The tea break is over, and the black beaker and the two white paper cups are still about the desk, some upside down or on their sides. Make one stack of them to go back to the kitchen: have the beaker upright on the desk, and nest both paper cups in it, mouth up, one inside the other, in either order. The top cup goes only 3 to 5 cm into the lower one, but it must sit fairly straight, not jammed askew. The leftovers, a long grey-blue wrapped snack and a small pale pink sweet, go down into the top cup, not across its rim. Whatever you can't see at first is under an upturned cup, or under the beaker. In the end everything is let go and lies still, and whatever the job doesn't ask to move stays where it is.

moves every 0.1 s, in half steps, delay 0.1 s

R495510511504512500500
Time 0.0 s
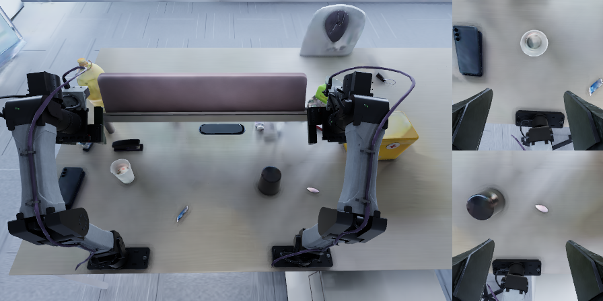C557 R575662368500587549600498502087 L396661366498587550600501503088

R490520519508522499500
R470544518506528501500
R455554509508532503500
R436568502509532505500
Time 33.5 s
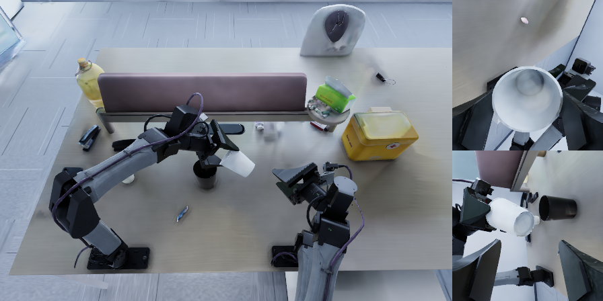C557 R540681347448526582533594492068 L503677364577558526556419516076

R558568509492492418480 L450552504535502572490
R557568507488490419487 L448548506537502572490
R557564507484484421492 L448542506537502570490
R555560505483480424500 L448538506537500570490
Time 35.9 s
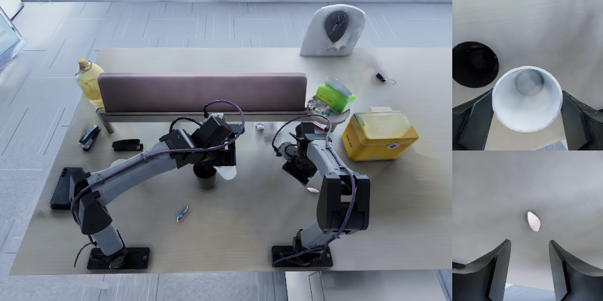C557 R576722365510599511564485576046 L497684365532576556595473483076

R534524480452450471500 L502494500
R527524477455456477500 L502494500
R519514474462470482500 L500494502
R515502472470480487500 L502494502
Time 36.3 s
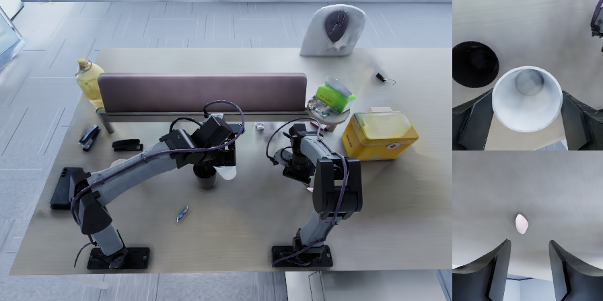C557 R580727366520598500544491589046 L497684365532576556595473483076

R511492473477488491500 L502494500
R508490469479492492500 L502492500
R508494467479494492500 L502494500
R508494465479494492500 L502492502
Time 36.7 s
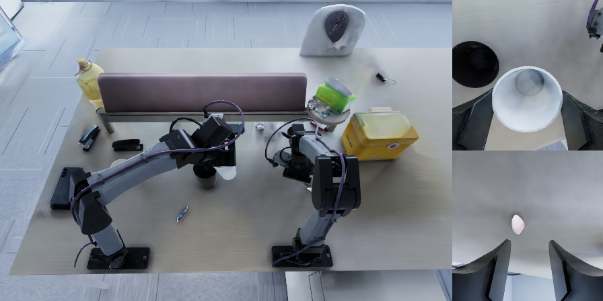C557 R581728367523597499540492591046 L497684365532576556595473483076

R506496467479496494500 L502494500
R505496471483496496500 L502494502
R503496477488498497500 L502494502
R502498482492500499500 L502496502
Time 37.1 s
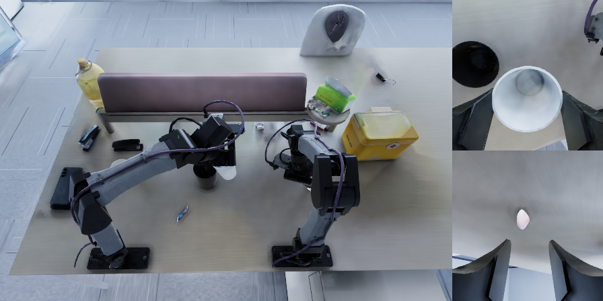C557 R581727365525597493538497593046 L497684365532576556595473483076

R501498490 L502496502
R500500496 L502496502
hold
hold
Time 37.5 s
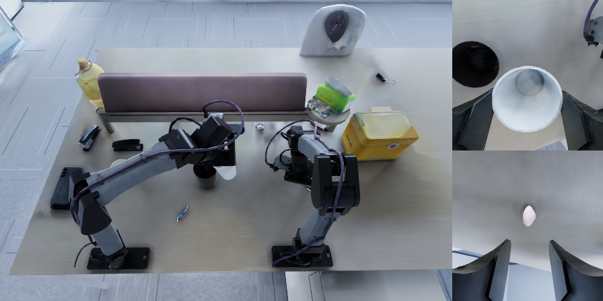C557 R582727363526596490537499593046 L497684365532576556595472483076

L502496500
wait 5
L475506513506506517490
L451510524512512535490
L435514532515514542490
L424516539516512546490
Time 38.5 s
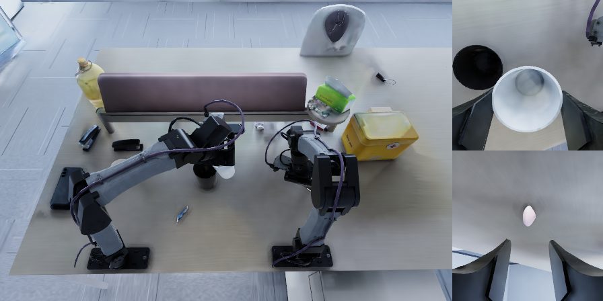C557 R582727363526596490537500593046 L495684366530575558595478479076

L430518535511508541490
L437522528508508533490
L444526521503504526490
L448530518502502518490
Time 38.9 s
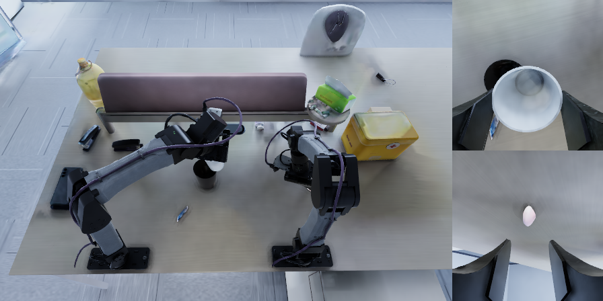C557 R582727363526596490537500593046 L488684372523575563596492475076

L461534515501500512490
L475540511501500508490
L489540509503500506490
L497542508
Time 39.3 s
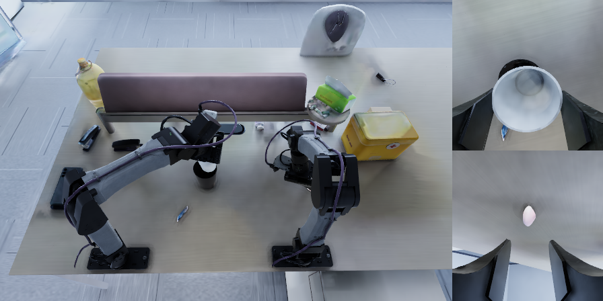C557 R582727363526596490537500593046 L483689373519576562597496475076

L497546510
L497548510504500502490
L497558508
L493576505501500506490
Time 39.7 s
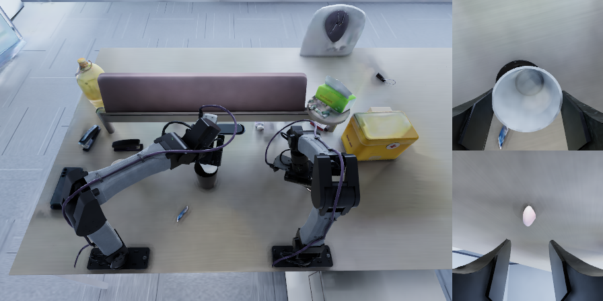C557 R582727363526596490538499593046 L484693374522573565597494475076

L483598496492500515490
L468620484485500524490
L474594487487502522490
L488562497492502515490
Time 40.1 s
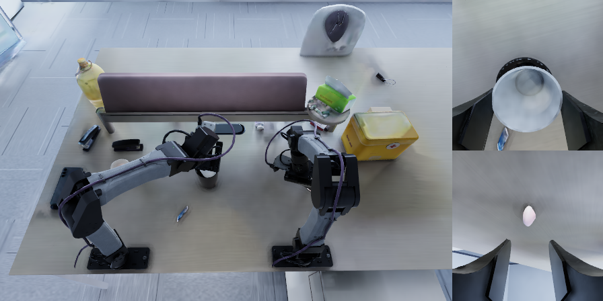C557 R582727363526596490538499593046 L482702373520574564597495475076

L497540504495502511490
L495538505495500511490
L494538503495500511490
L492538503493500511490
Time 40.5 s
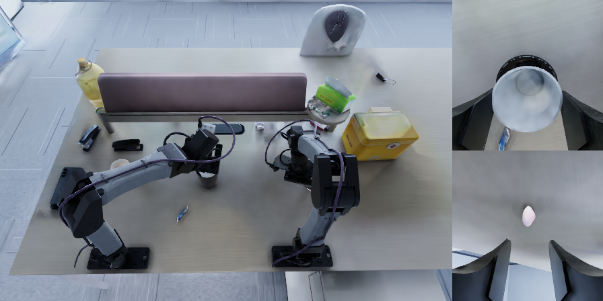C557 R582727363526596490538499593046 L482704373520575564597496475076

L492534501495500511490
L492524501497500508490
L492510501
L494504501
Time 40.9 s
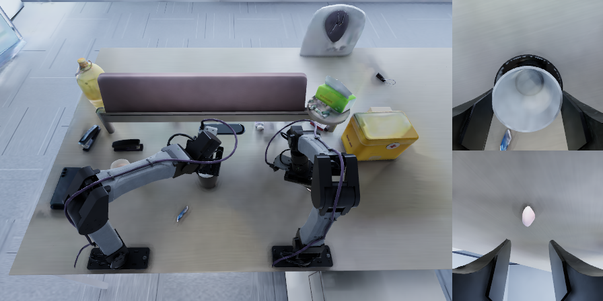C557 R582727363526596491538499593046 L481708373517577562597499474076

L494504501
L496504498
L496502498
L498502498
L498502498
L498502498
L498502498
L498502498
L498502498
hold
L498502498
L498502498498500500514
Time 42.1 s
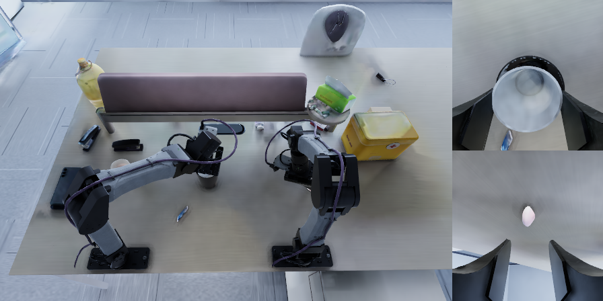C557 R582727363526596491538499593046 L481708373516576562597500475076

L498502498498500500512
L498502496498500500511
hold
L502500496
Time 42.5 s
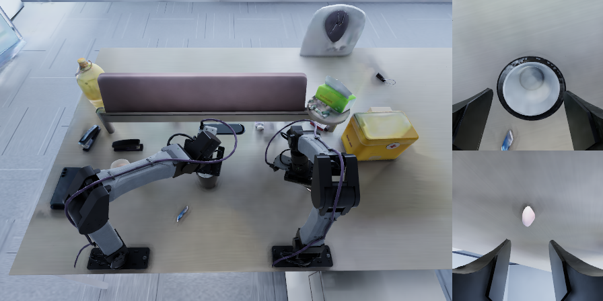C557 R582727363526596491538499593046 L481708373516577562597500475087

hold
hold
L497502492498500500500
L493506489495500505500
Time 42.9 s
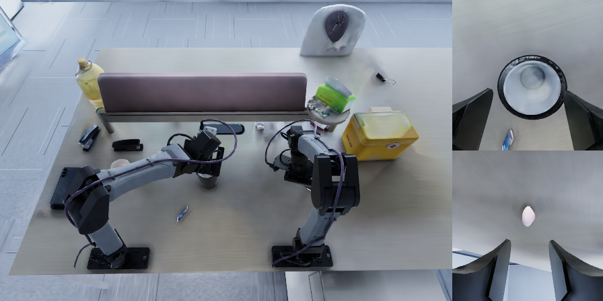C557 R582727363526596491538499593046 L480708373516577562597501475087

L493492489
L495476493
L497460492
L497446494498500500500
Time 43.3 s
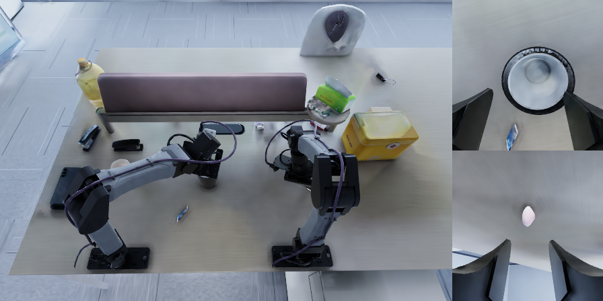C557 R582727363526596491538499593046 L478709371512580559597504475087

L506418501505498495500
L513394507513498490500
L475394507521492489500
L430404504523486491500
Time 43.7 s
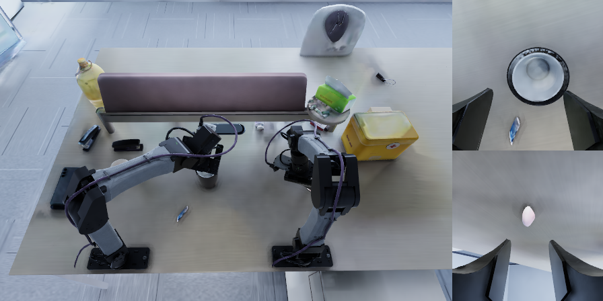C557 R582727363526596491538499593046 L478702372512579560597504475087

L383412500527478491500
L354420506531474490500
L346440508533474492500
L355452513537476491500
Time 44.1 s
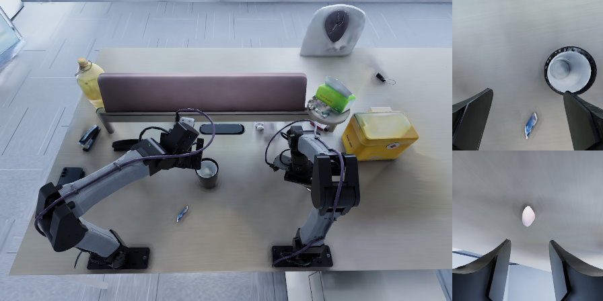C557 R582727363526596491538499593046 L460693371507573568599503487087

L363466520541478489500
L370474528543480489500
L373484531547482488500
L383492532547484488500
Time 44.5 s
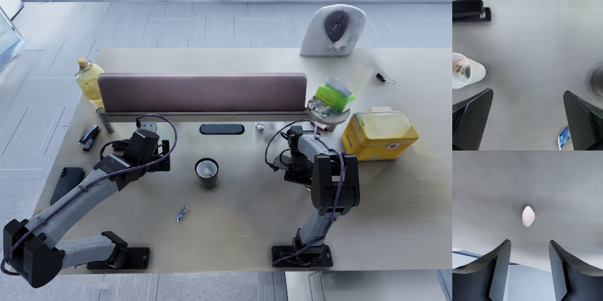C557 R582727363526596491538499593046 L433695370494565575600504504087

L387510528545486491500
L388518526544486495500
L401528516534486498500
L412530509524486499500
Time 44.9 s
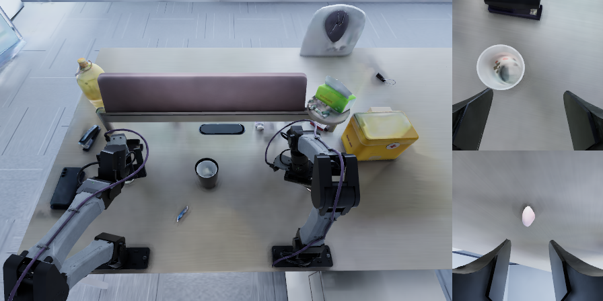C557 R582727363526596491538499593046 L408707368480559578597504523087

L458498519524496499500
L489470527526504499500
L512450537528510499500
L514450535526510497500
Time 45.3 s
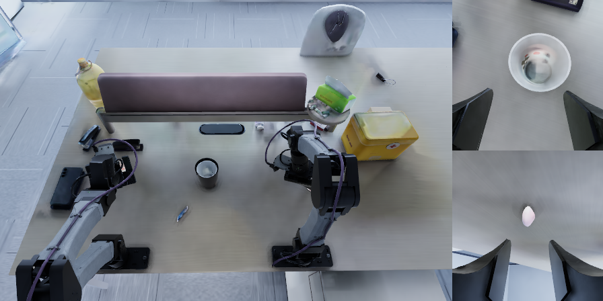C557 R582727363526596491538499593046 L398714366473559576595504531087

L514456529524510497500
L514456529524508497500
L511460525520508498500
L506472517514504498500
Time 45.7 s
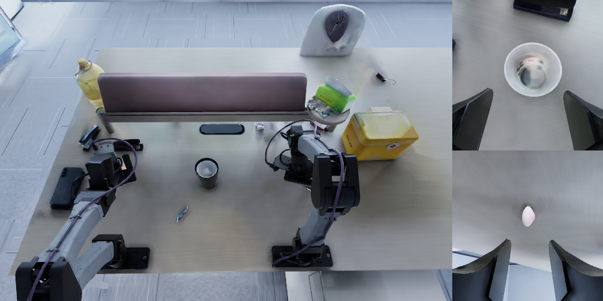C557 R582727363526596491538499593046 L399711368475555580596502528087

L503484512508502499500
L503490506
L500494502
hold
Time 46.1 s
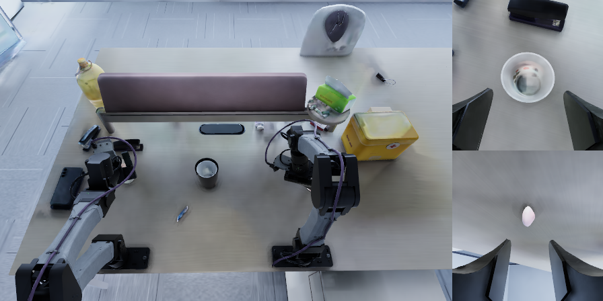C557 R582727363526596491538499593046 L400709370477551583596500527087

hold
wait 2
L501502506508500501500
L503502512514502500500
L500520520510502501500
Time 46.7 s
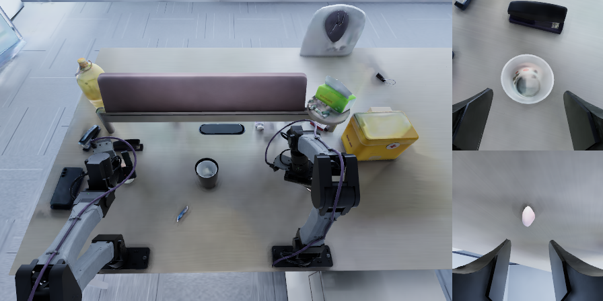C557 R582727363526596491538499593046 L400708370477549584596500527087

L495538525
L492540533498502500500
L488538536
L485534530494500501500
